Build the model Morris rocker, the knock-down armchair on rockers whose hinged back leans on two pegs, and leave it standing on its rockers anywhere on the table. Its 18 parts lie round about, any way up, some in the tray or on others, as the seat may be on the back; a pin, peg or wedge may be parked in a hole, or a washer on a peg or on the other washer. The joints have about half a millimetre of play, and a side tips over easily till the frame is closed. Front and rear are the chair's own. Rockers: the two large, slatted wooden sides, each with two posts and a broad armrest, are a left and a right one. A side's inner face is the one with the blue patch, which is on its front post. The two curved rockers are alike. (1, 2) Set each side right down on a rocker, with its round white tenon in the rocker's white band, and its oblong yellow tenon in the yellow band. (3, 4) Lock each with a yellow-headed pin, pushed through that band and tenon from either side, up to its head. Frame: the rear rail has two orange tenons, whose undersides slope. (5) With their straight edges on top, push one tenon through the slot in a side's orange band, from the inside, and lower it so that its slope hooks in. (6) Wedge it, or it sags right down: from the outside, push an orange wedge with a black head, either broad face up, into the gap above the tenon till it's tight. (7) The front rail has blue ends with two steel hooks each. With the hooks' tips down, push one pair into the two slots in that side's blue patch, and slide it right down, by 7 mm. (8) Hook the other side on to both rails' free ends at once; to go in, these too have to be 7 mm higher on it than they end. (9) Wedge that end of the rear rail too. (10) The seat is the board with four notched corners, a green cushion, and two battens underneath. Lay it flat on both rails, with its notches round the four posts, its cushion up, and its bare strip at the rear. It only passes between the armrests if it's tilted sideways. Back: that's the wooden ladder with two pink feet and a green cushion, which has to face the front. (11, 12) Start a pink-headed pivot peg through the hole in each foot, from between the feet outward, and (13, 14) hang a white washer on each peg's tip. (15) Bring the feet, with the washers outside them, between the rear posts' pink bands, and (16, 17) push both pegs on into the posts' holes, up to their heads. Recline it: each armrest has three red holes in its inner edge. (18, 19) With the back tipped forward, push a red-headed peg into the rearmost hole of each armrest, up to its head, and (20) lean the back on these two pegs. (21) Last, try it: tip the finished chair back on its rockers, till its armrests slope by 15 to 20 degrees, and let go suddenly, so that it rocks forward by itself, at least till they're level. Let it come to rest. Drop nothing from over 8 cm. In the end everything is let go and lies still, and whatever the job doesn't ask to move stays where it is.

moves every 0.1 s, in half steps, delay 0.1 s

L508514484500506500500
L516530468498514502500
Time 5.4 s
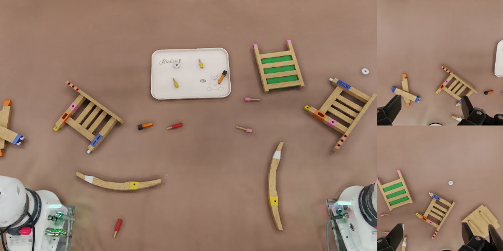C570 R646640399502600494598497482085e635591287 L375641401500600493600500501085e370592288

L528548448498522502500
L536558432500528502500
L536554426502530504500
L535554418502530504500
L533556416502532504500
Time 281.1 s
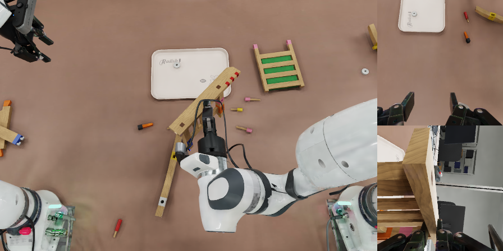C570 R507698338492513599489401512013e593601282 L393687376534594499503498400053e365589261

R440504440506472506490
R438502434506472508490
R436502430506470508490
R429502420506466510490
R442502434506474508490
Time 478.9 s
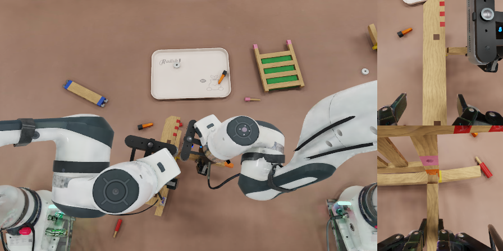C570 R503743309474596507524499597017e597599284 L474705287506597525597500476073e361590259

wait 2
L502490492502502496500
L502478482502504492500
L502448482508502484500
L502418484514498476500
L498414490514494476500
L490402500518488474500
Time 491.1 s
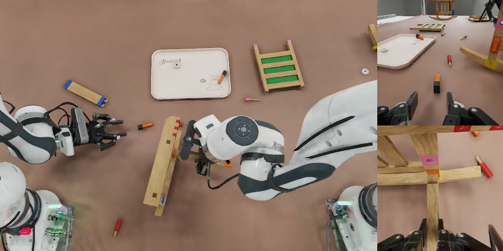C570 R503743308475597507524499597017e597599284 L438751339588538528530501405043e358608319

L514510500
L514510502
L512510504
L508508506
L504506506
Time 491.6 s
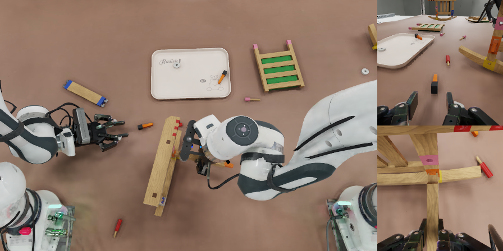C570 R503743308475597507524499597017e597599284 L439751338589538527530499404043e357610321

L500504504
L500500500
hold
L498496498
L498496498
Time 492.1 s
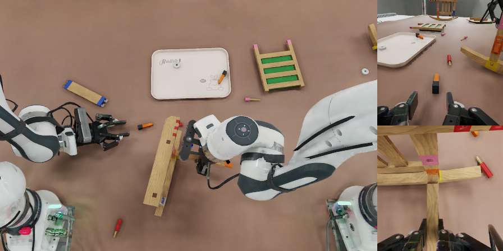C570 R503743308475597507524499597017e597599284 L440752339589537527530498405043e356611322

L498496498
L498496498
L498496498
L498496498
L498496498
L500498498
L502500498
L508502500504502500500
L512506502e472520514
L522510506e464530522
L528514510
L532520516
L534524516
L534526514e450562544
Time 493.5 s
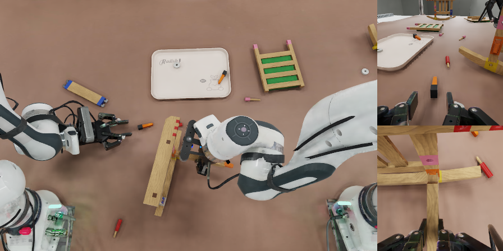C570 R503743308475597507524499597017e597599284 L443752340589538526529500404043e354613323

L532526512e444564544
L530522512
L526520514500496496500
L524520514e444562534
L524518512e444562530
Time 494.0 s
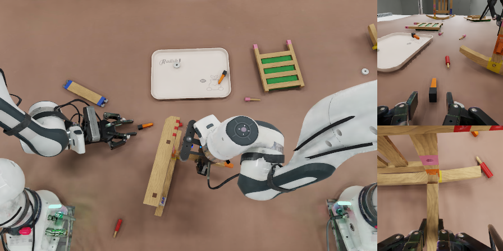C570 R503743308475597507524499597017e597599284 L446754340589538525528500404043e349618327

L520514512
L518512512502494496500
L514512510502494496500
L514510508e464544518
L514510506e468540516
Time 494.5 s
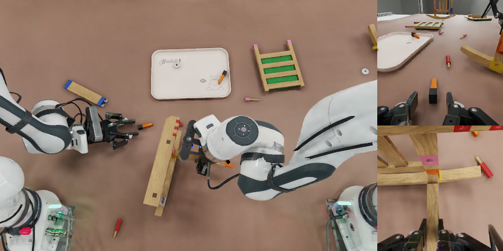C570 R503743308475597507524499597017e597599284 L448755341589538526528500404043e344622328

L512508508
L510508506
L508508504
L504506500
hold
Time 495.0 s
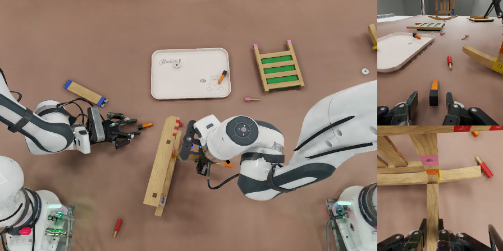C570 R503743308475597507524499597017e597599284 L449756342589537528530500405043e341626330

hold
L496498500
L496498500
L496498500
L496498500
L496498500
L496498500
L496496500
L496496500
L498498498
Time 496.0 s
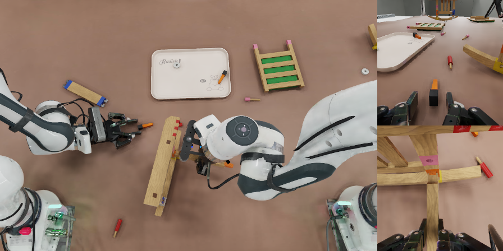C570 R503743308475597507524499597017e597599284 L449757342589537528530500405043e340627331

L498498496
L500498494
L502498492
L502498492498502500460
L502498494498502500460
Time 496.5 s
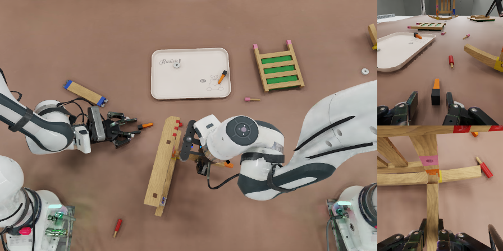C570 R503743308475597507524499597017e597599284 L449756342589537528530501405043e341626330

L502498496498500500460
L502498498498500500471
L502498498498500500485
L502498500498500500488
L502498500498500500488
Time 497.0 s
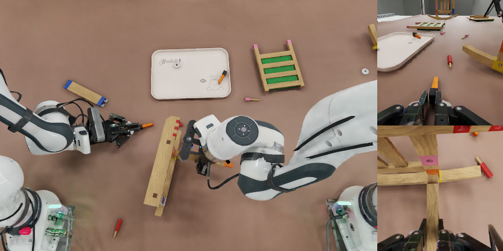C570 R503743308475596507524499597017e597599284 L449756342589537528530500405012e341626330

L502500500500500500488
hold
hold
hold
hold
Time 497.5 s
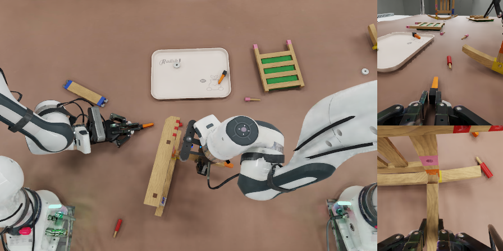C570 R503743308475596507524499597017e597599284 L449756342589537527530500404012e341625330

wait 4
L500498502
L500494502
L500486502e474504490
L502476502e466500484
L502460502
L500446504
L506442506510500498490e460478462
L512440506518504500490e468480466
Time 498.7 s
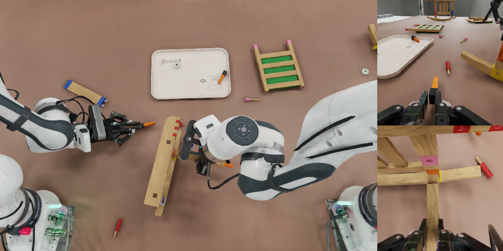C570 R503743308475596507524499597017e597599284 L451751341589537527529500404012e339624327

L528450508532506500490
L540462510544508500490
L552472512550510500490
L564476514554512498490
L570480514556512498490
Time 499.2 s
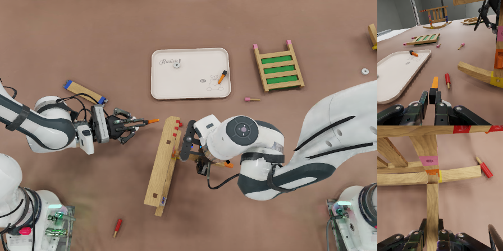C570 R503743308475596507524499597017e597599284 L458744341590532529522523405012e340622326

L570484520556512500490
L568488526556510500490
L568490530556510500490
L566490530556508500490
L564492530556508502490
